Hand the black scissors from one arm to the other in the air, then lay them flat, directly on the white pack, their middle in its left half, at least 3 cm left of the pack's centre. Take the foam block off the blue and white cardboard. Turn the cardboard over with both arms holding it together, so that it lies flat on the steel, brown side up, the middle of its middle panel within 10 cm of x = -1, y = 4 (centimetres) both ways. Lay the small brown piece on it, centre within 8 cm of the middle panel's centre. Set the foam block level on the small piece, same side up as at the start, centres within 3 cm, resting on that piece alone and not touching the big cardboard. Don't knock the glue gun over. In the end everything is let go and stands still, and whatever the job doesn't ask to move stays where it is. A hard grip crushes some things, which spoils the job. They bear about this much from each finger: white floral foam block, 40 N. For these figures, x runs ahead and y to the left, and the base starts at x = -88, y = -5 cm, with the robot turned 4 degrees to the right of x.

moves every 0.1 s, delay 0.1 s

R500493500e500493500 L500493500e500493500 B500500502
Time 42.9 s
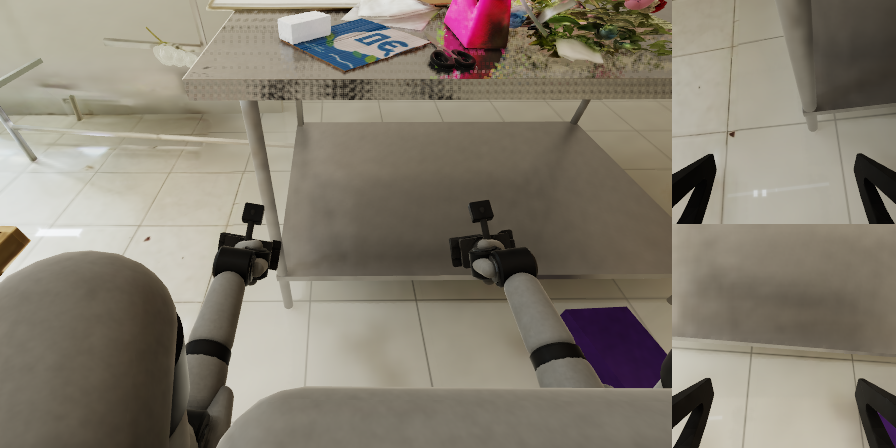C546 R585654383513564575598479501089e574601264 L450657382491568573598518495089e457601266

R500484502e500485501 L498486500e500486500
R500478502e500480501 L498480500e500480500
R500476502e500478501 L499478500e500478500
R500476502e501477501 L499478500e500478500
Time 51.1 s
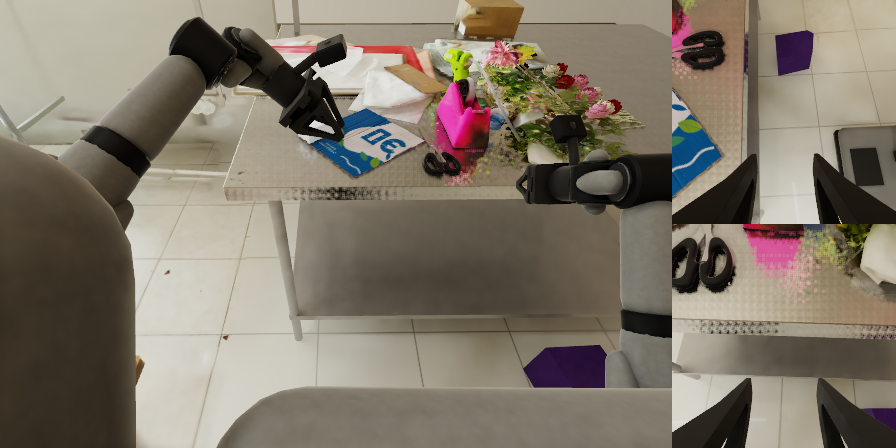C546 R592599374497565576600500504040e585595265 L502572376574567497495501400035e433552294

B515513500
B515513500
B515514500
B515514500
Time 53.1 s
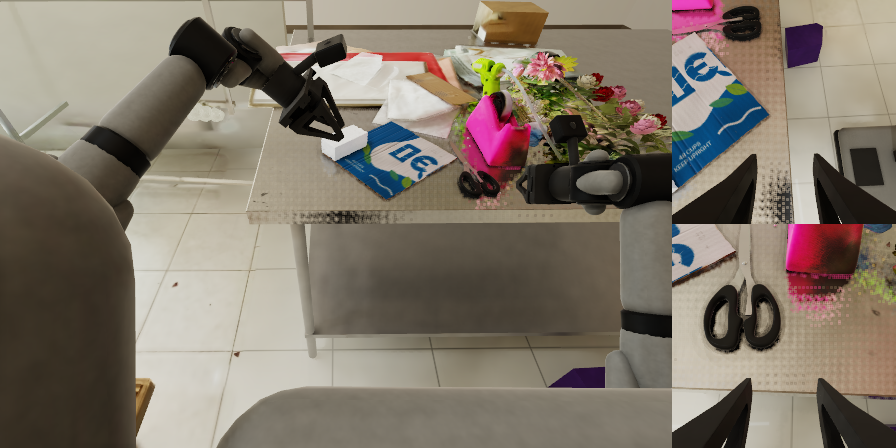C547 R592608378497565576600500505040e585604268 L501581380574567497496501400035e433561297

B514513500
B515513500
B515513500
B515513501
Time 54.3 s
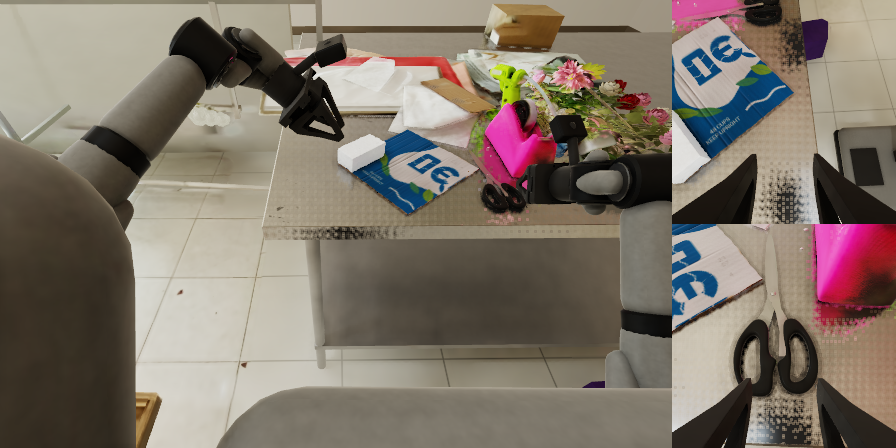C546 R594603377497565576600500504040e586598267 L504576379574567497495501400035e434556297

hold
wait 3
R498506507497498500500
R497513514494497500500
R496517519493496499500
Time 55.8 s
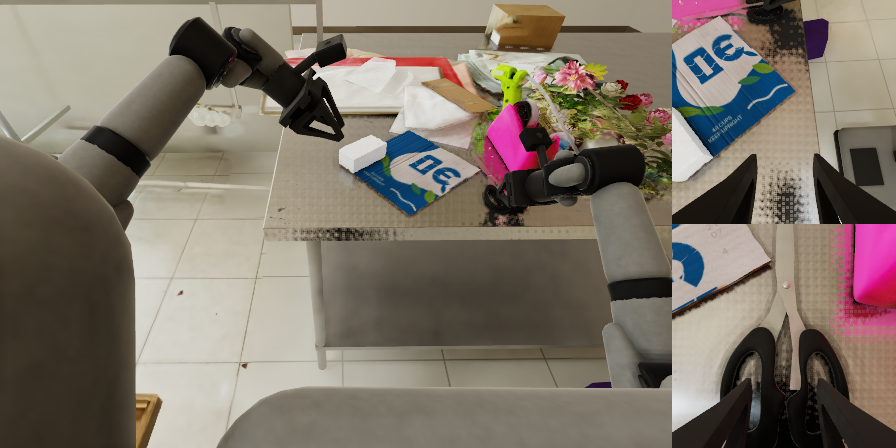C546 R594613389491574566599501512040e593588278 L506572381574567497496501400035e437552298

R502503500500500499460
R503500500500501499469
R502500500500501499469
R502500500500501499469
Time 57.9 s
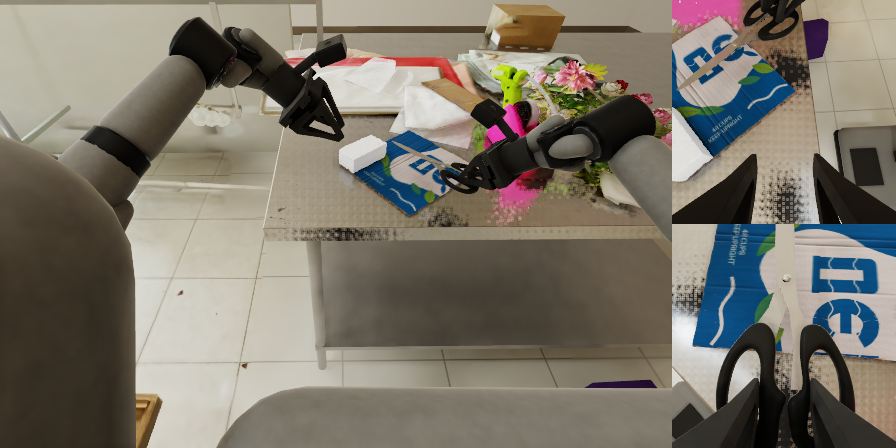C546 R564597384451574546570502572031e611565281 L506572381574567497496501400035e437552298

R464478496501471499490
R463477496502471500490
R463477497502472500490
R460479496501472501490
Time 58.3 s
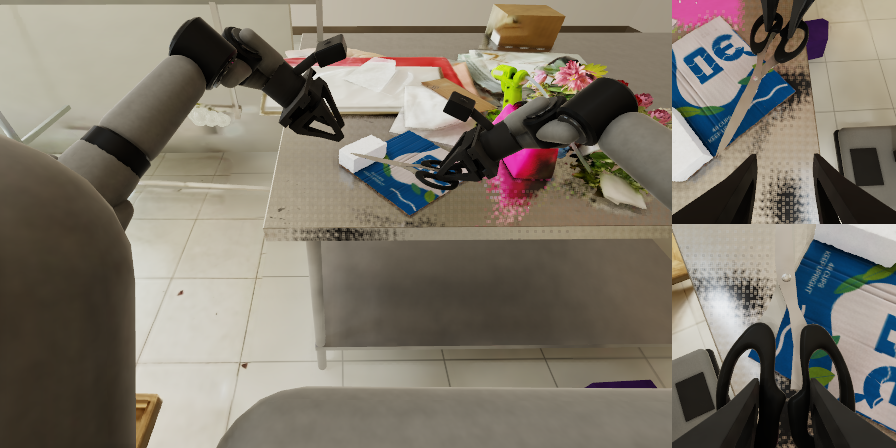C546 R551593381438575523537501593031e611555287 L506572381574567497496501400035e437552298

R462481495501474501490
R467481497502478501490
R481486498501487500490
R491491499500495500490
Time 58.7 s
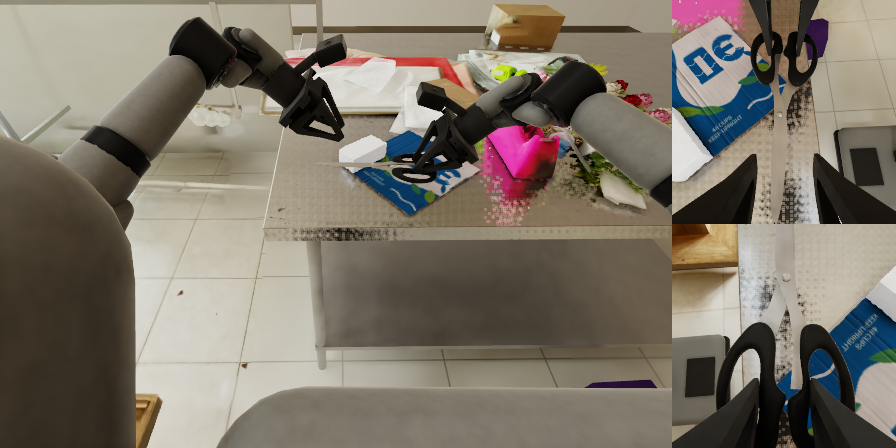C546 R538588380433574504507501600031e605552294 L506572381574567497496501400035e437552298

R498494499
R499496499
R498495499
R498495499
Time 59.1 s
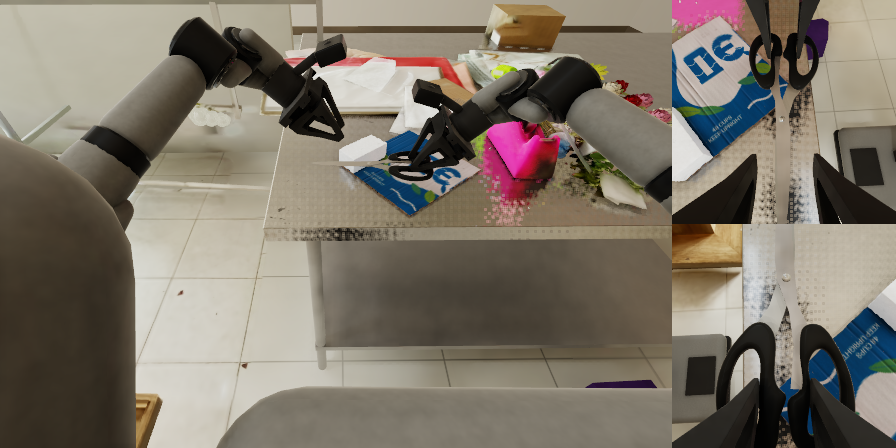C546 R538588380433574503505501600031e605552295 L506572381574567497496501400035e437552298

R498495499
R498496499
R499498500
hold
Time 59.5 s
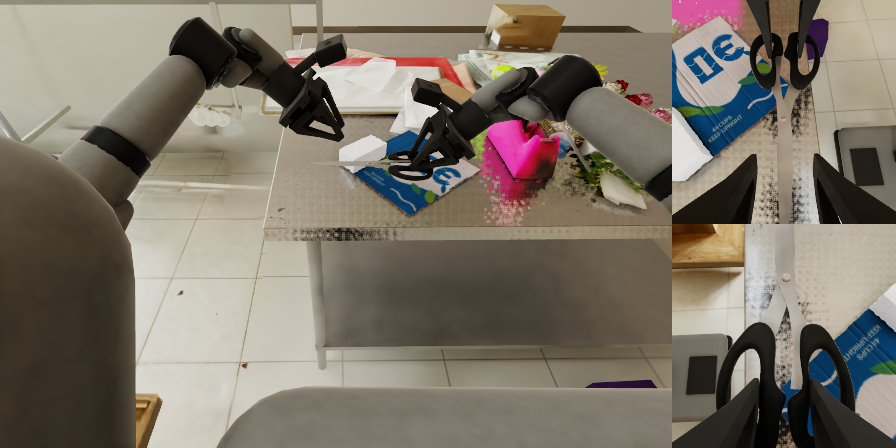C546 R537587380433574502504501600031e604551295 L506572381574567497496501400035e437552298

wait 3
B505500500
B510499500
B515499500
B518498500
B519497500
B519497500
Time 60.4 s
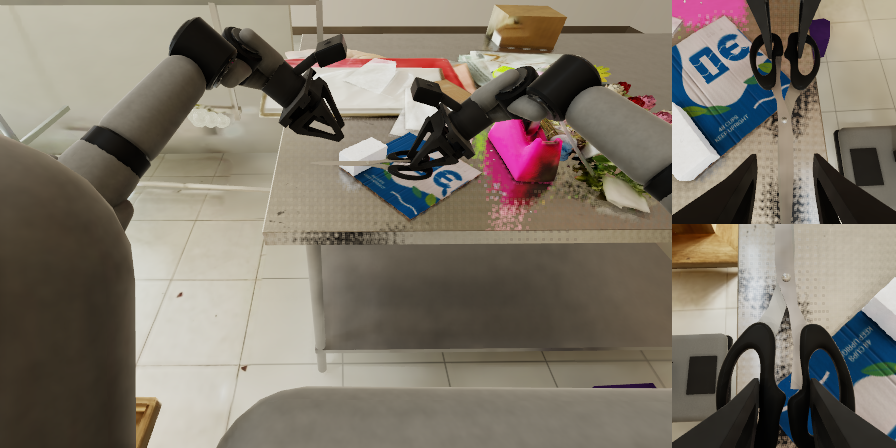C546 R532588380433574502505501600031e599552295 L501573381574567497495501400035e432553299

B519496501
B519496500
B519496500
B519496500
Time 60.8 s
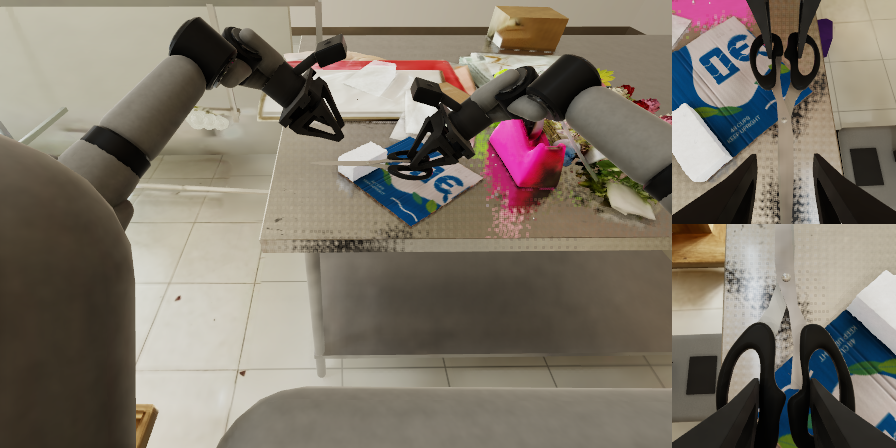C546 R536591372433574503505501600031e602556287 L504576374574567497495501400035e435556292

B519496500
B519496500
B519496500
B519496500
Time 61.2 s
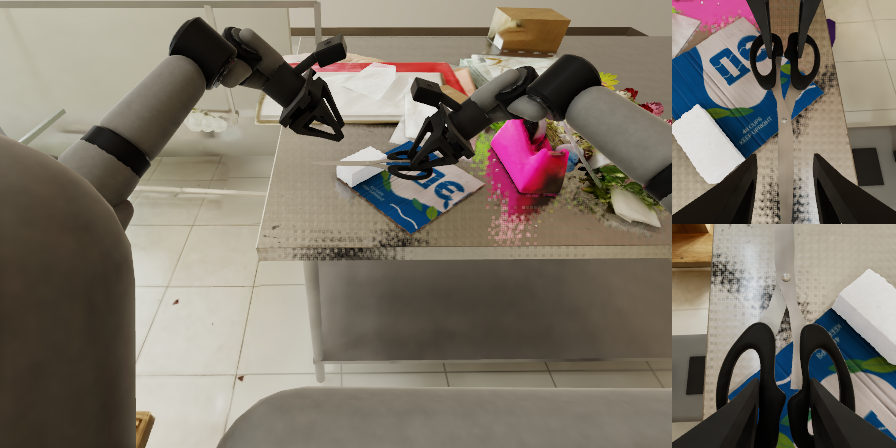C547 R534594373433574503505501600031e601558287 L503579374574567497495501400035e434559292

B519496501
B519496501
B519496500
B519496500
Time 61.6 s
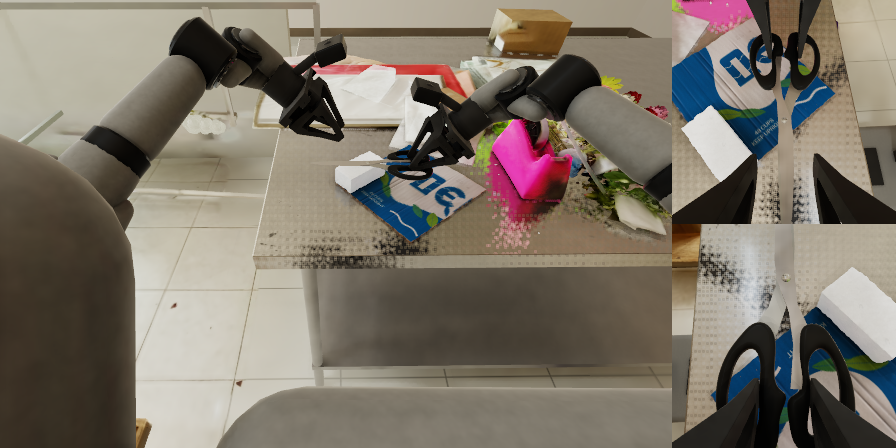C546 R535592376433574503506501600031e601556290 L504577377574567496494501400035e434557296

B520496500
B520496500
B520496500
B519496500
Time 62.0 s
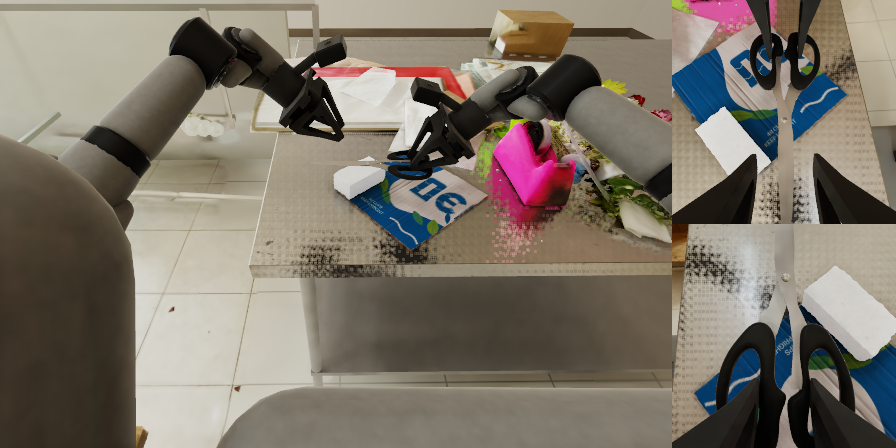C546 R535591379433574503505501600031e601556294 L503576381574567497495501400035e434557298

B519496500
B519496500
B519496500
B519496500
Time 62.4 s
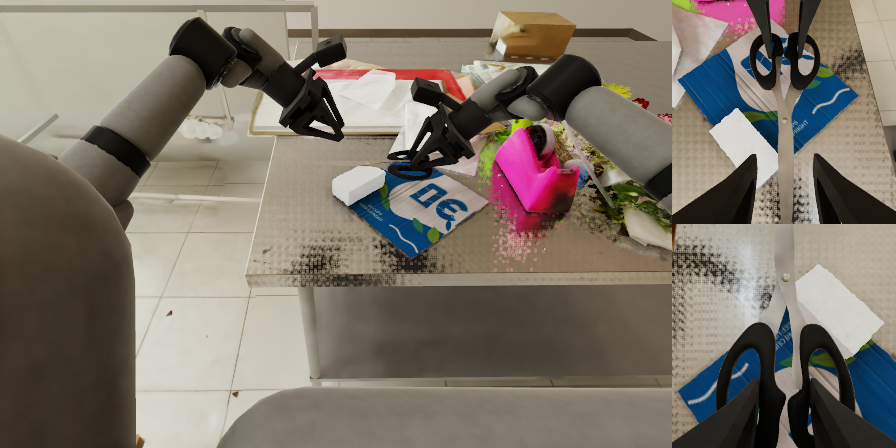C547 R534592373433574503505501600031e601557287 L503577374574567497495501400035e434557292

B519496500
B519496500
B519496500
B519496500
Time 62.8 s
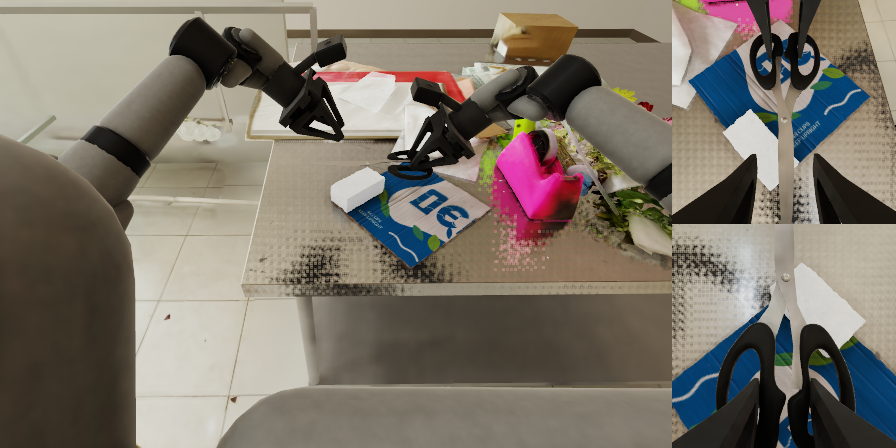C546 R537592380433574503505501600031e603556294 L506577381574567496495501400035e436557299

B519496500
B519496500
B519496500
B519496501
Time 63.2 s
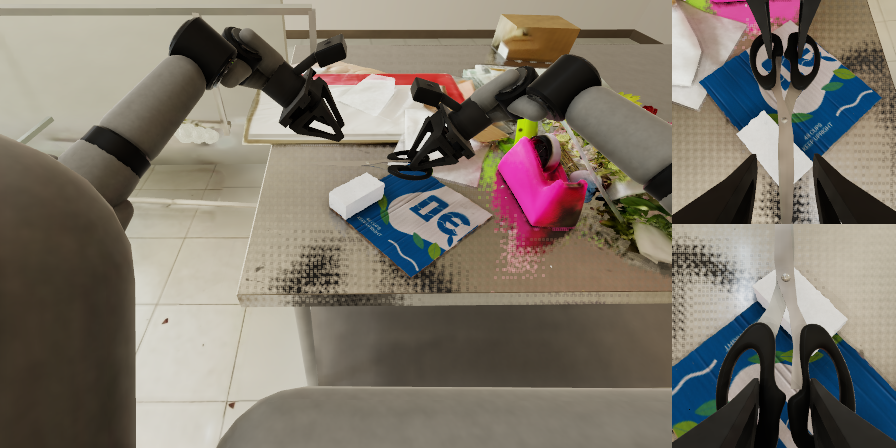C546 R532592375433574502504501600031e599556290 L501577376574567497496501400035e432557294

B519496501
B519496500
B519496500
B519496500
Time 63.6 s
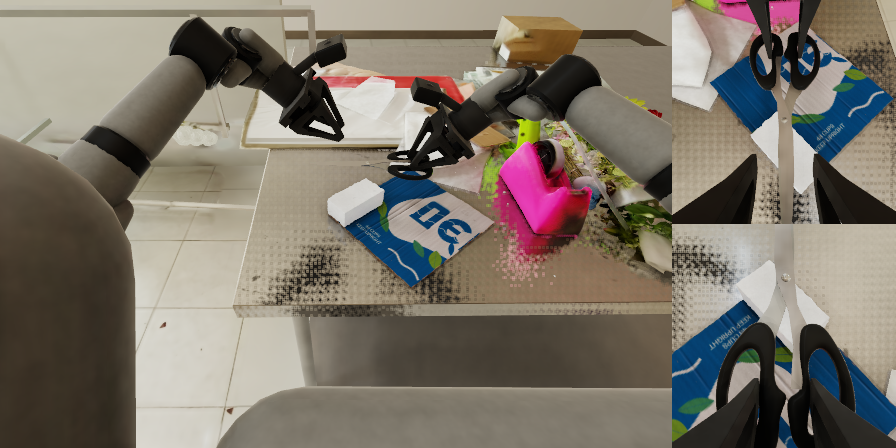C546 R536590378433574503506501600031e602555292 L505575379574567496494501400035e435555298

B519496500
B519496500
B519496500
B519496500
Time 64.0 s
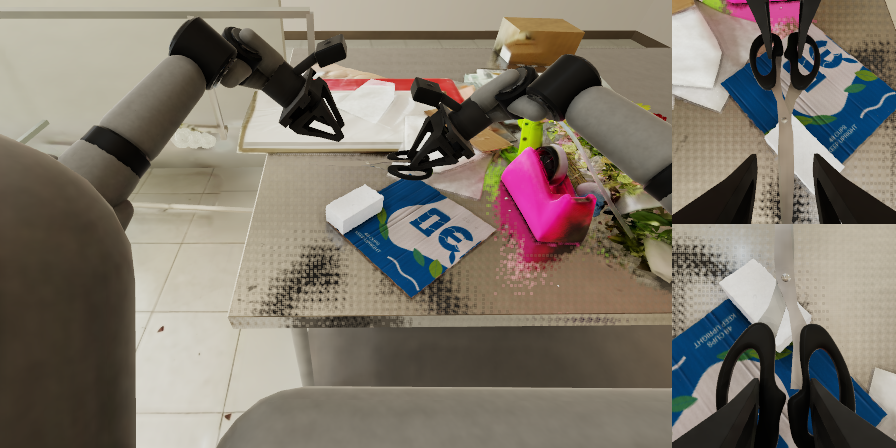C546 R533593374433574502505501600031e600557289 L502578375574567497495501400035e433558293

B519496500
B519496500
B519496500
B519496500
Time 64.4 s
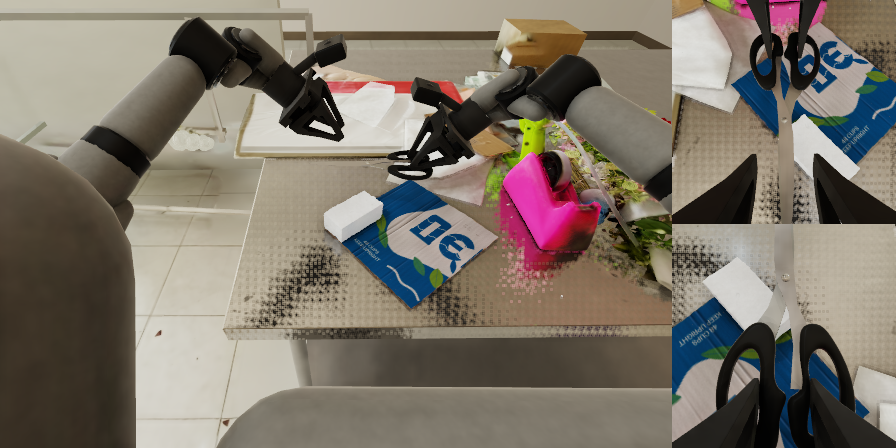C547 R534592375433574503506501600031e600556289 L503577377574567496494501400035e433557296

B519496500
B519496501
B519496501
B519496500
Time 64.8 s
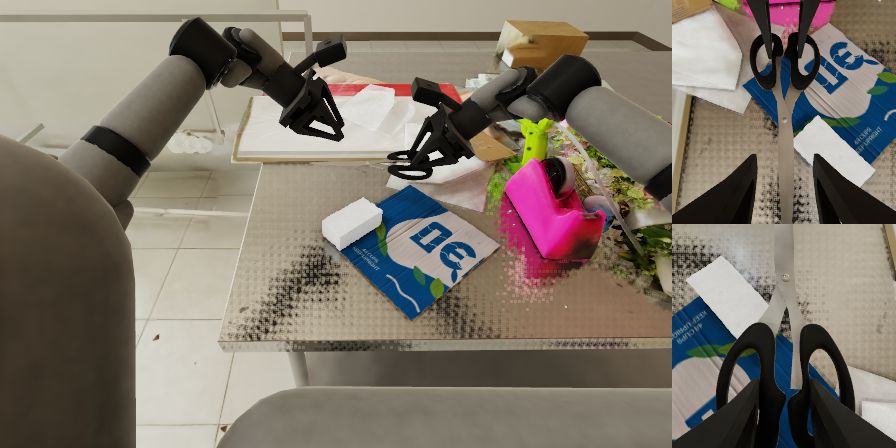C546 R534591376433574502505501600031e601555291 L503576378574567497495501400035e434556295

B519496500
B519496500
B519496500
B519496500
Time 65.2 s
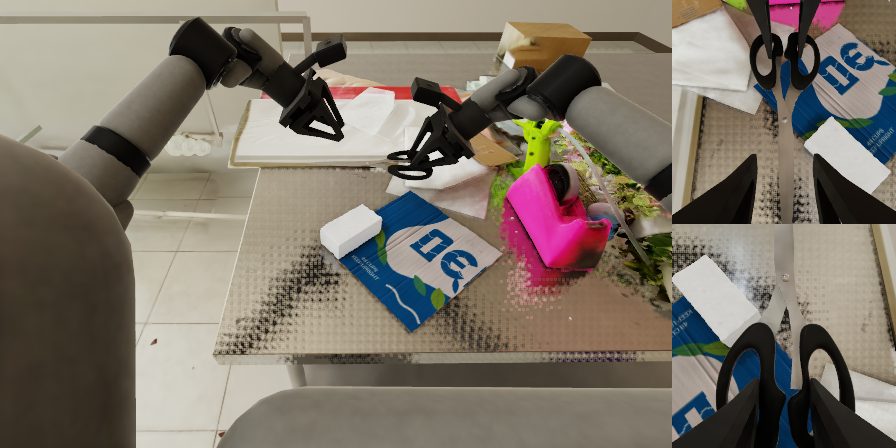C546 R535589376433574503505501600031e601554290 L504574378574567497495501400035e434554296

B519496500
B519496501
B520496501
B520496500
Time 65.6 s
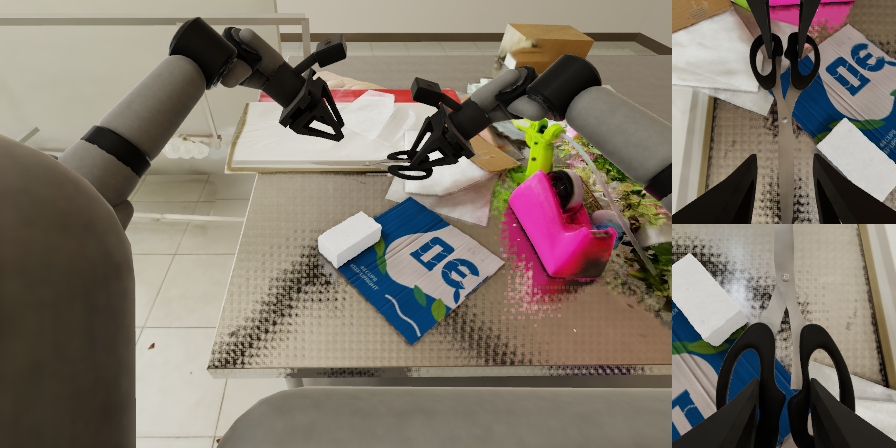C546 R532590372433574502505501600031e599554287 L501575374574567497495501400035e432555291

B520495500
B519495500
B519496500
B519496500
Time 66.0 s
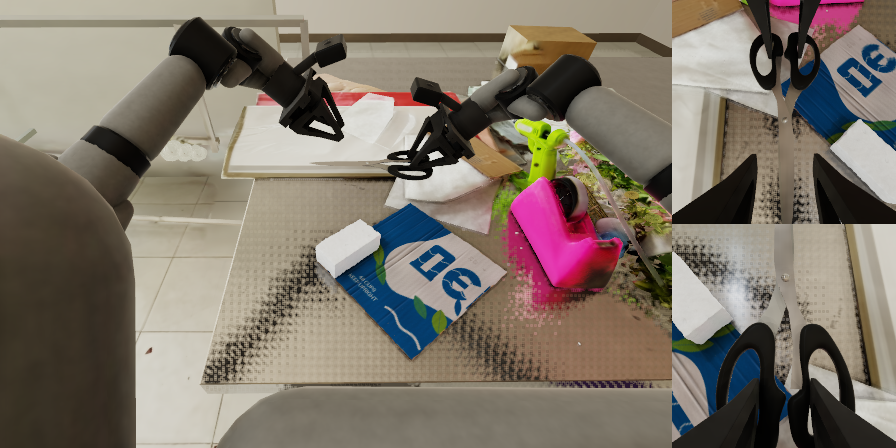C546 R534591377433574503505501600031e600556291 L502576378574567497495501400035e433556296

B514497500
B509497500
B505498500
hold
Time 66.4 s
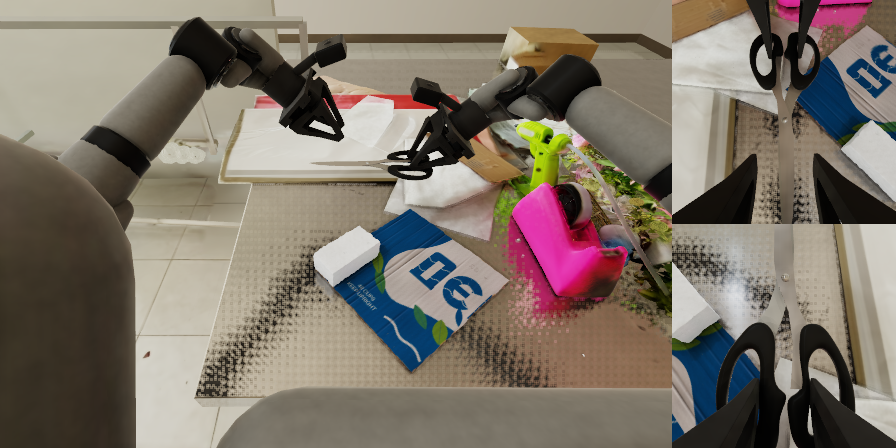C546 R532590378433574503505501600031e599555292 L501575379574567497495501400035e432555297

hold
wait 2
L504508500
L509518500
L514528499
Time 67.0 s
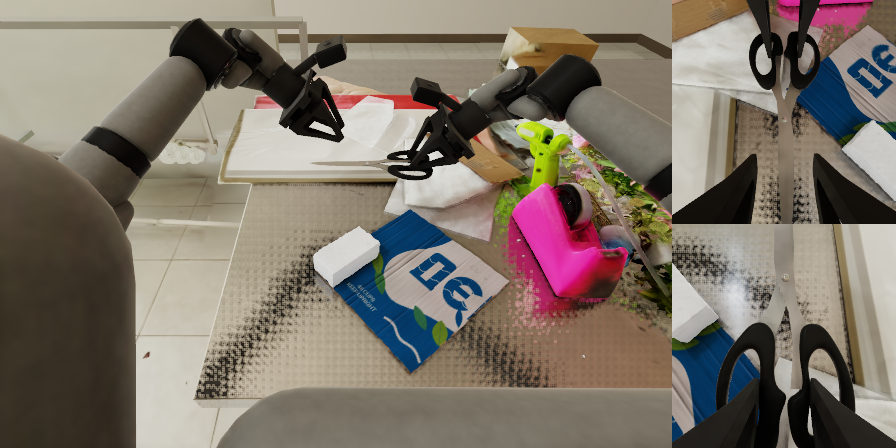C546 R532590378433574503505501600031e599555292 L501577379574567497495501400035e432556297

L517531499
L517527500e506506502
L517522500e506503502
L513513500
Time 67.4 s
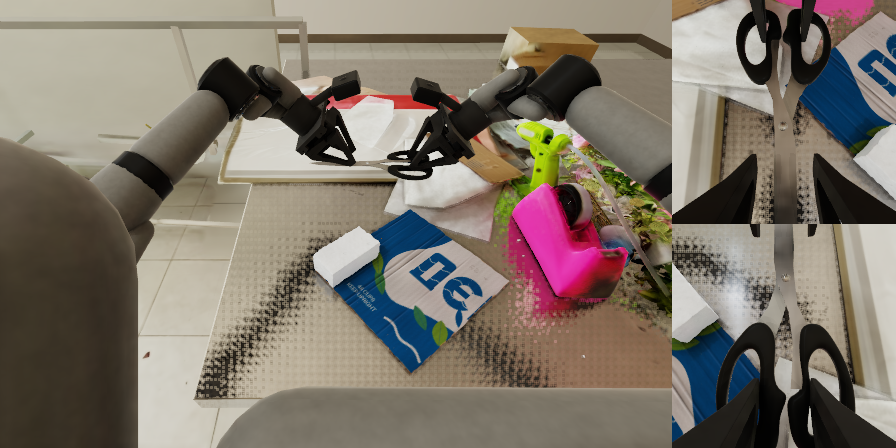C546 R532590378433574503505501600031e599555292 L507590378574568496495499400035e434560297

L512505501
L508502501501501499465
L504501500500501500465
L501500501500500500479
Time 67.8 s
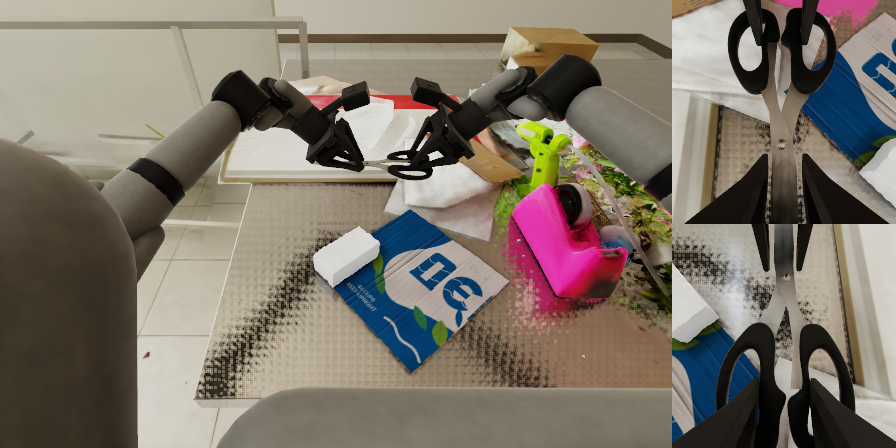C546 R532590378433574503505501600031e599555292 L511592378575566496494500400018e436561298

L501500500500500500486
L501500500500500500486
L501500500500500500486
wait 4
R500499500501500500514
R500499500501500500511
R500499499500500500510
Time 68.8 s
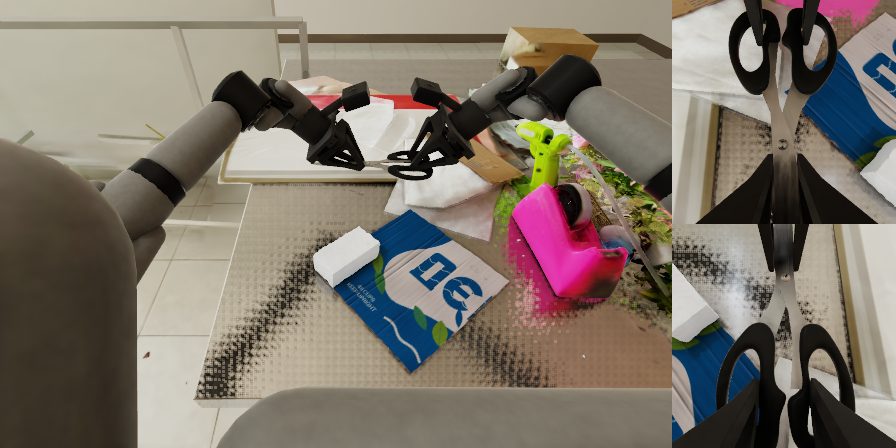C546 R532590377433574503505501600035e599555292 L511592378575567495494500400015e436562298

L499497501
L499498501
L499498501
L499498501
R504491500
R507481499
R515474494 L499498501
R521471489 L499498501501499500490
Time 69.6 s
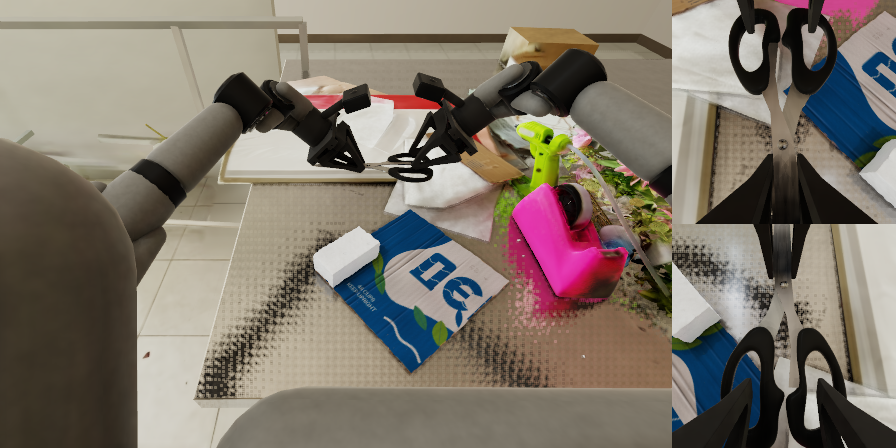C546 R533587377433574503505500600040e600553291 L511593378574567495494499400015e436562298

R531480481 L492500508500494500490
R537487475 L484503515500490500490
R542491471 L471505527500483500490
R542495469 L462511534499478501490
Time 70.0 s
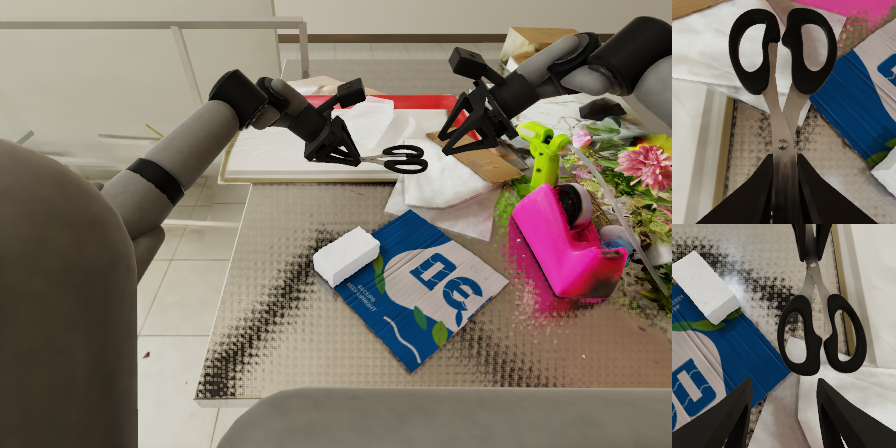C546 R545577371433574505506499600040e608547283 L508592383575566503503501400015e436562298

R542494469 L454514539499473501490
R542493469 L454512540500473500490
R539495471 L455511541500473500490
R535497474e511459469 L457511542499473500490
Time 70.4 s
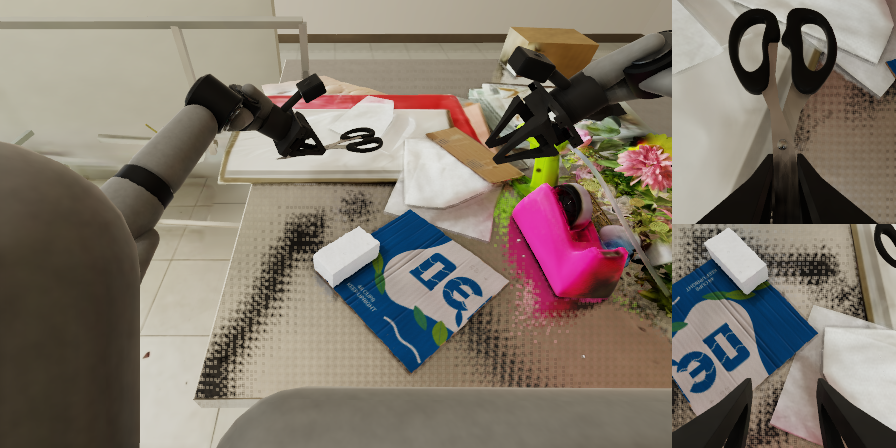C546 R560573359432574504505499600040e617538270 L489597399569567530539501408015e437564298

R525498482 L459510542500473500490
R519498488 L459510541500473500490
R508499494 L464506539501476500490
R503501497 L469506535501479499490
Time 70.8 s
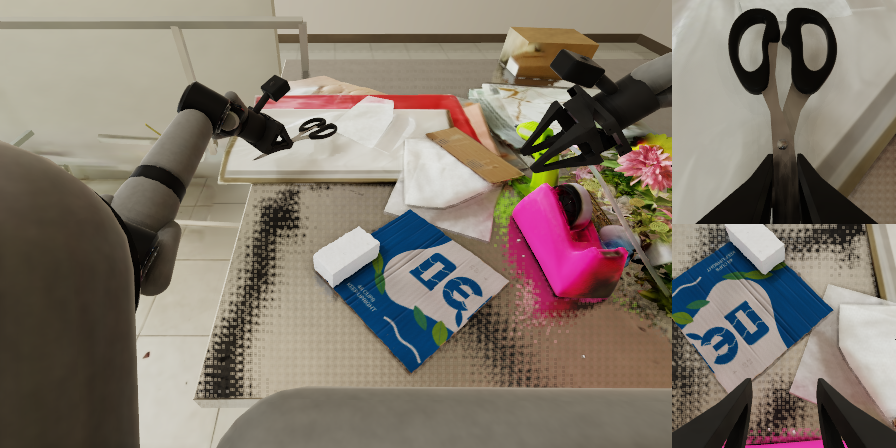C546 R569572353433574503505500600040e619527262 L470604416552567553571500430015e444564302

L481509525501486499490
L491510517501491500490
L500510510501497500490
L505509506
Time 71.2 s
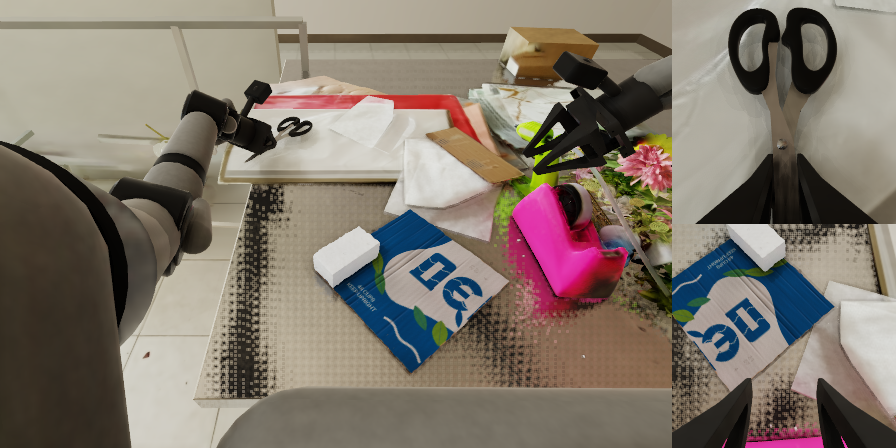C546 R570572353433575503505500600040e619526261 L461610425541567562584499445015e453558308

L505509502
L505510501
L504504501500501500521
L506500501500501500521
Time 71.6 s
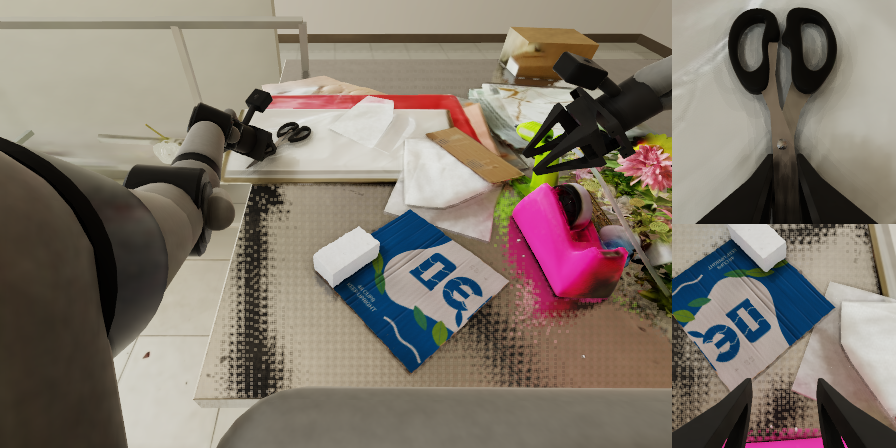C546 R569572352433574503505500600040e619526261 L460615426540567563584500446015e458556311

L506499500500501500519
hold
hold
L495498500
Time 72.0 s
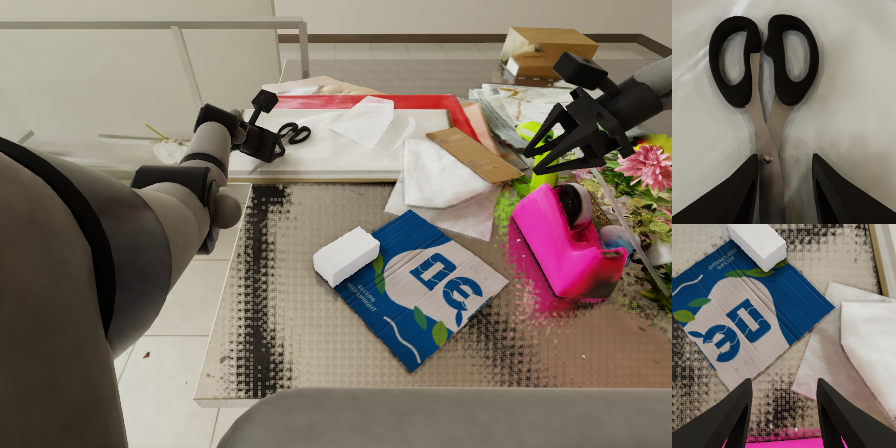C546 R569572352433574503505500600040e619526261 L463615426542567562583500445034e459556311

L496499500
hold
hold
hold
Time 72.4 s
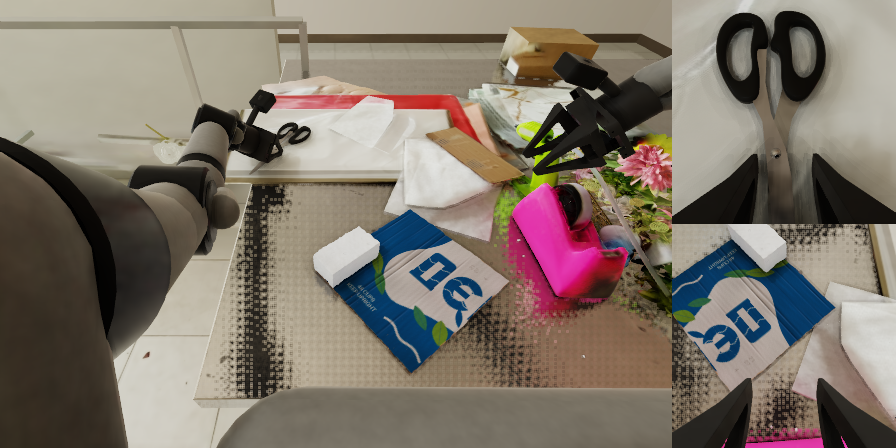C546 R569572352433574503505500600040e619526261 L462615426541567562584500445034e459556311

hold
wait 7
L498486499
L499486497
L491477496
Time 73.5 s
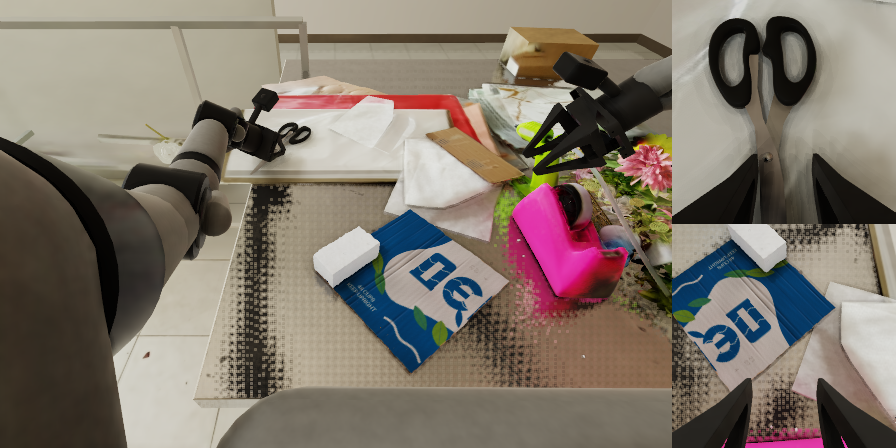C546 R569572352433574503505500600040e619526261 L464612425542567562583499444034e455556310

L492477484499500501500e462508481
L502477473498503501500e457510476
L510487459497505502511
L514495450497505503511
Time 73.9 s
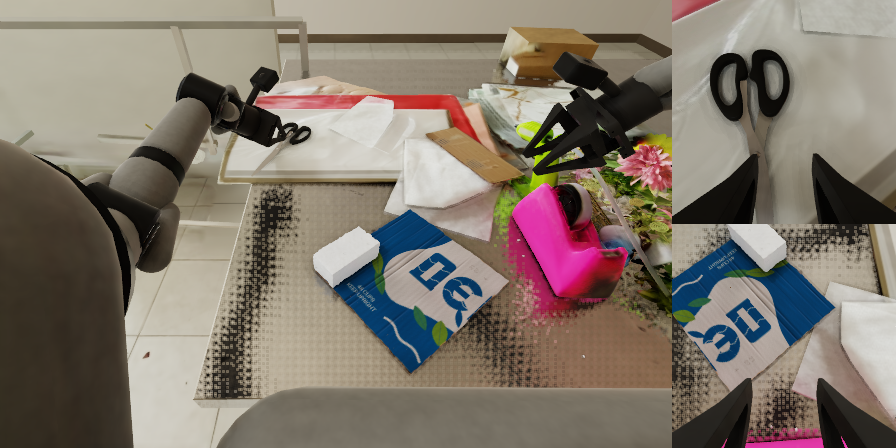C546 R569572352433574503505500600040e619526261 L466600419544566561581500442036e442559303

L522504443496507503514
L525507442496508503509
L524504442496508504512
L526502443497508503508
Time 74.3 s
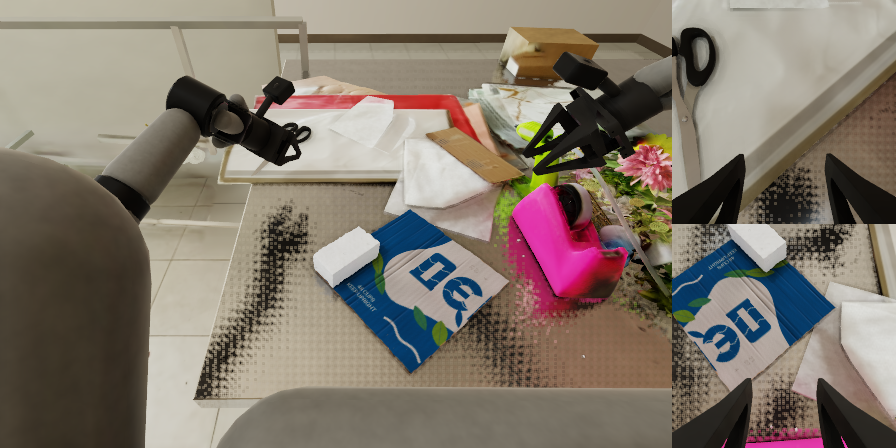C546 R569572352433574503505500600040e619526261 L476598397547570554575501433053e429565291

L527501443497508503512
L527502443497508503508
L526500444497508503512
L527499445497508502509
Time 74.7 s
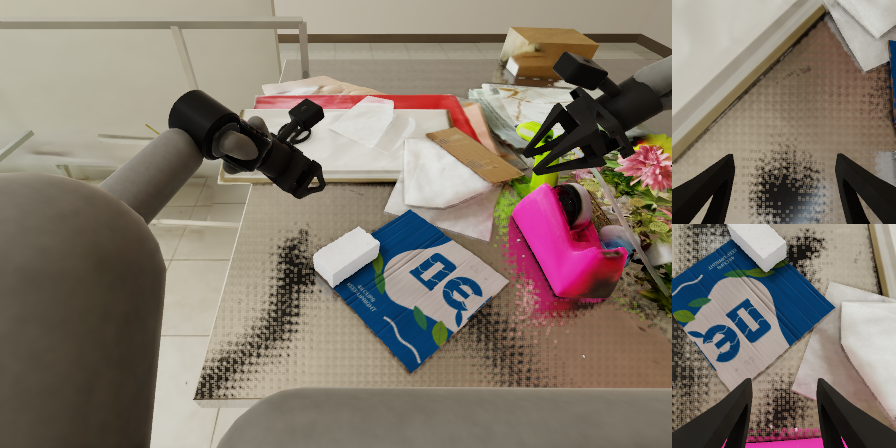C546 R569572352433574503505500600040e619526261 L489598373550574545566501424066e423568282

L527499446497508502513
L527498447497508502509
L524498453498507502510e496498494
L522499460498506502506e496494497
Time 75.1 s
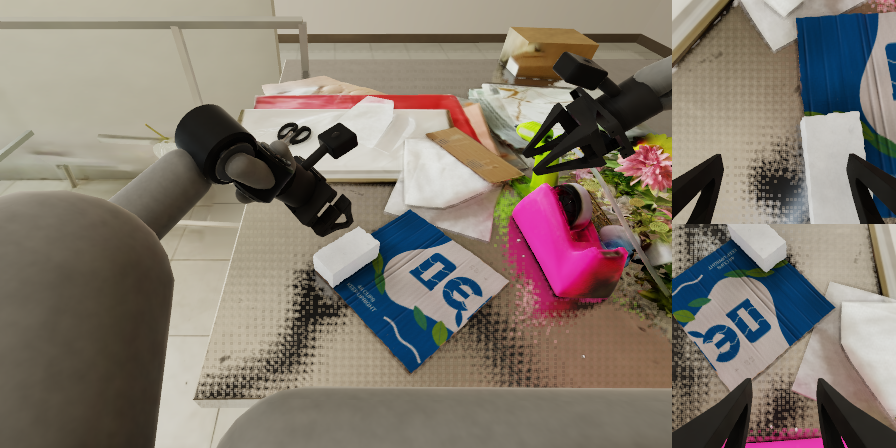C546 R569572352433574503505500600040e619526261 L500597351552577536556501417081e421571278

L510500479499503501500
L501497497
L498498502
L500498502
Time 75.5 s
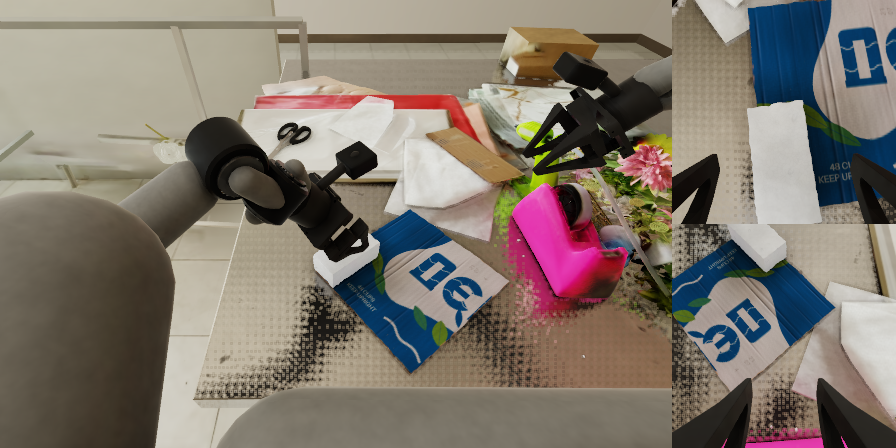C546 R569572352433574503505500600040e619526261 L504597343553579532553499415084e420570277

L499498502
L500498502
hold
hold
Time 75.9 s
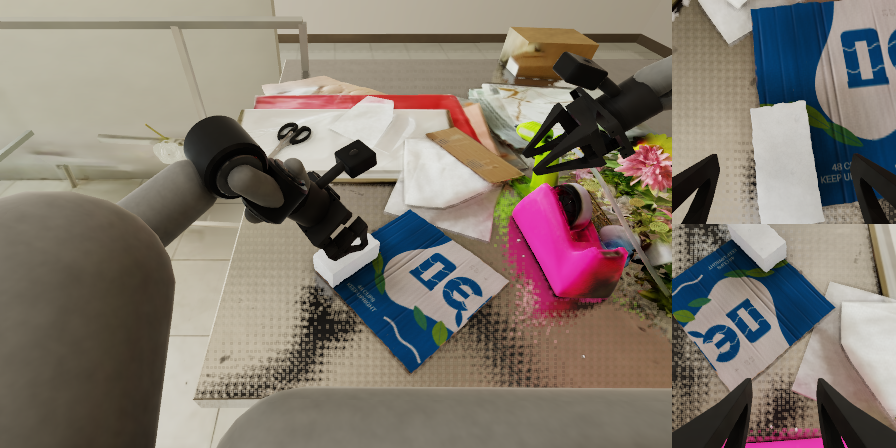C546 R569572352433574503505500600040e619526261 L504597343553579533553500415084e420570276

hold
L501509502501498499500
L502519503501495498500
L501528502500494499500
L503528502500495498500e498501493
L502522502501497499500e495493496
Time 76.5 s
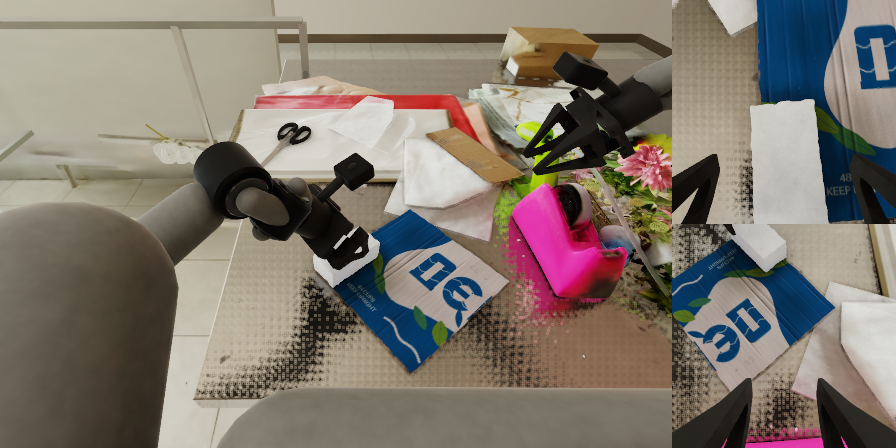C546 R569572352433574503505500600040e619526261 L505604344553577536557499418084e421574274

L496521500
L496515502
L498515500
L498509500500500501495e497493499
